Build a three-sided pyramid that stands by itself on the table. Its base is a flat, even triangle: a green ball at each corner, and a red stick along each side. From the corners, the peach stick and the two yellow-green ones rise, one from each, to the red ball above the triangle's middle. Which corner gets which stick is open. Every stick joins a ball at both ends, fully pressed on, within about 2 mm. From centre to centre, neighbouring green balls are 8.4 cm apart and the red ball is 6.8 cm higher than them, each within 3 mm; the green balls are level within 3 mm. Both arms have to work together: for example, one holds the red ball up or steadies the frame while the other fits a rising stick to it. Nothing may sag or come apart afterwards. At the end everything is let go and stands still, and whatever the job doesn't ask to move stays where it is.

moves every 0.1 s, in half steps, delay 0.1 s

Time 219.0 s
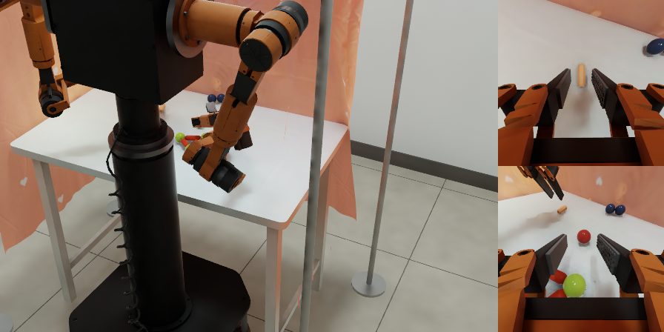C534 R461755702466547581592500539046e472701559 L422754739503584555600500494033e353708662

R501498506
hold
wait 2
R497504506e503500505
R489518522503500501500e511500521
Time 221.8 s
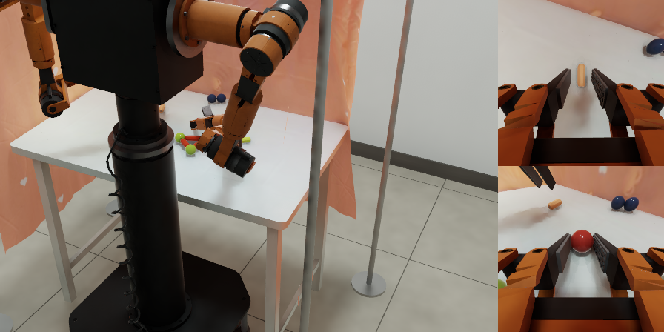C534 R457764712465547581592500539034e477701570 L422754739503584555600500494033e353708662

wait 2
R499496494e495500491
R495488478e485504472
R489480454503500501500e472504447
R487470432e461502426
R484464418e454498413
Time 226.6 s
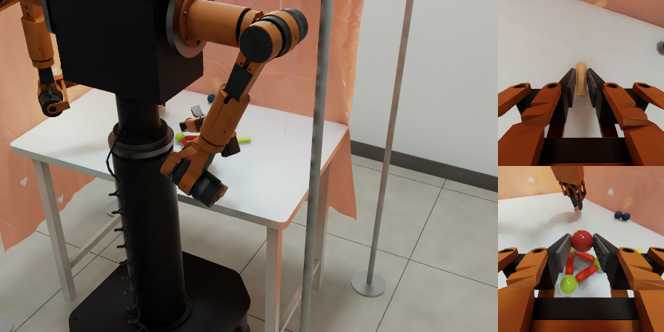C534 R453747681466546582590492543034e461698539 L421760742502584554600500495017e352708662

L502474490
L502472492
L501476493
L500476496
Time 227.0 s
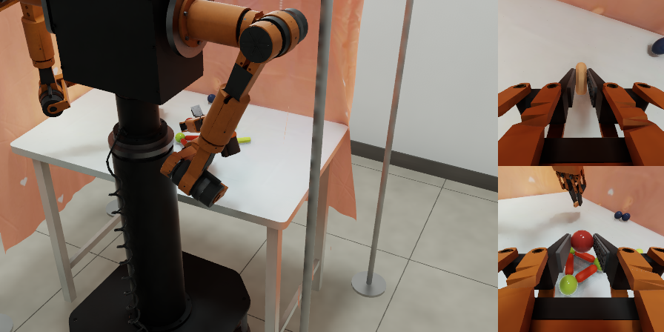C534 R453747681466546582590492543034e461698539 L421755740502584554600501495017e353708662

L499472498
L500470500
L501472502
L503472501
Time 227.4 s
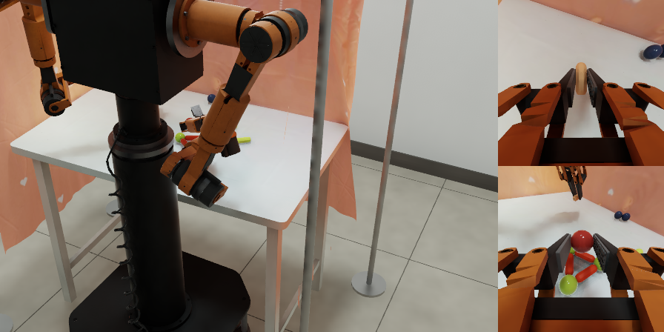C534 R453747681466546582590492543034e461698539 L421749740502584555600501495017e354707664

L502472499
L500474500
L500474500
L500474500
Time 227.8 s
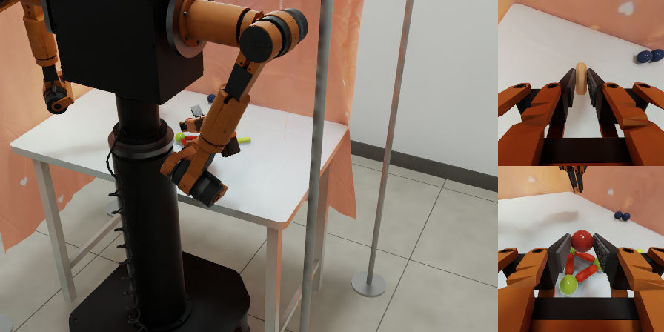C534 R453747681466546582590492543034e461698539 L421743740502584555600501495017e356706665

L500472500
L500472500
L501472502
L501470502
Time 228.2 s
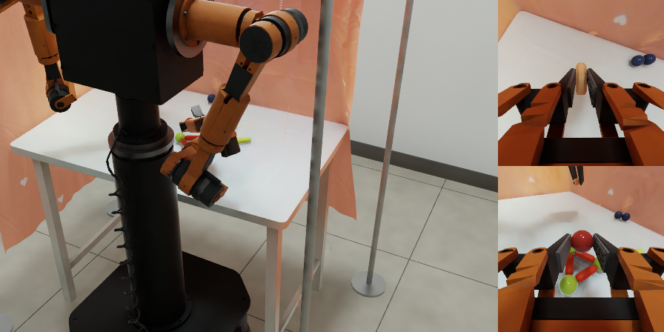C534 R453747681466546582590492543034e461698539 L421738740502584555600501495017e358705667

L500474500
L500474500
L502474499
L503472501
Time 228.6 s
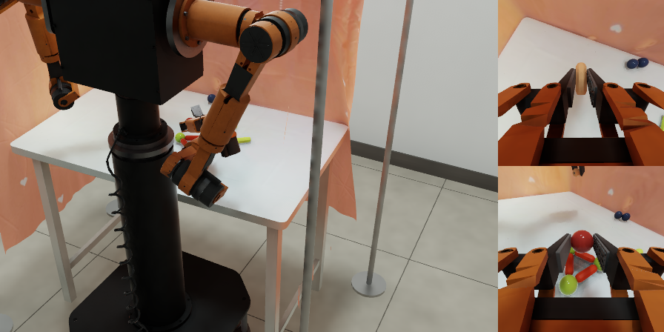C534 R453747681466546582590492543034e461698539 L421732740502584555600501495017e360704669

L500472500
L500470500
L500470500
L501474502
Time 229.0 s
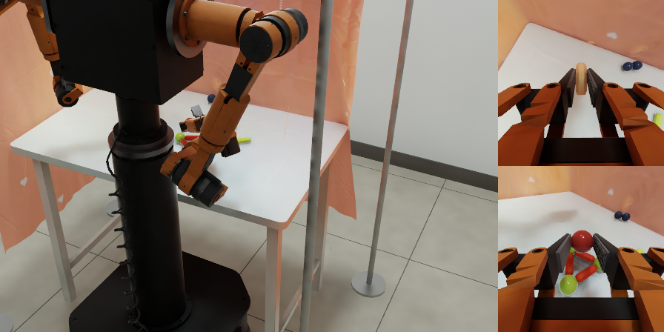C534 R453747681466546582590492543034e461698539 L421726740502584555600501495017e362703671

L500488500
hold
hold
hold
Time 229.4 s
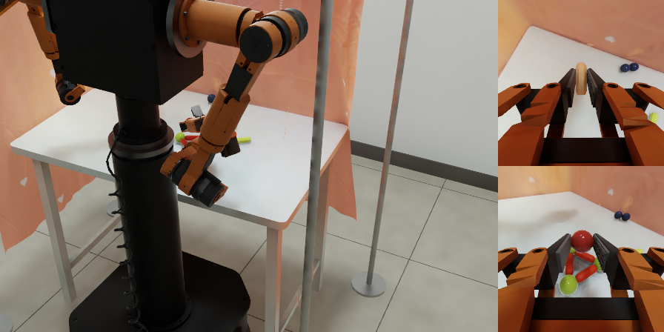C534 R453747681466546582590492543034e461697539 L421724740502584555600501495017e363702672

R504500491e495496496
R512500476e492494484
R513500473e491494482
R506500486e495496491
R503500496
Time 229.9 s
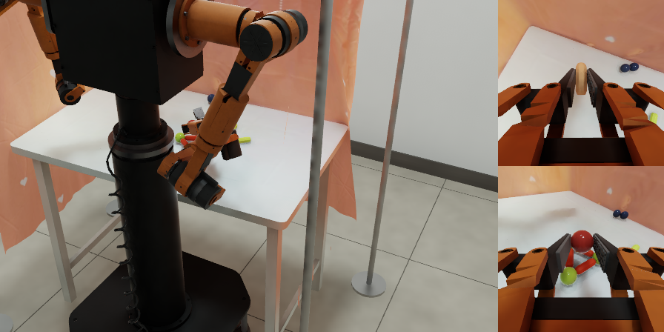C534 R455748677466546582590492542034e460697537 L421724740502584555600501495017e363702672

hold
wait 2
L504504500498502501500e500500500
L516516496495508503500e506496506
L532534488489514508500e513492511
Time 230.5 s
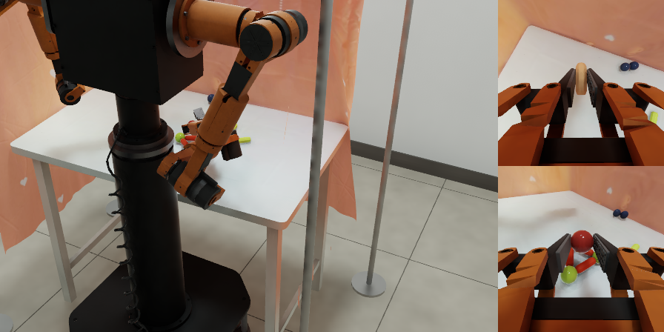C534 R455747677466546582590492542034e460697537 L423726739503585553600502492017e364701673

L543548482481520512500e523486517
L550560476475526513500e528482524
L555570467470528516500e532476526
L555574455465530516500e538472530
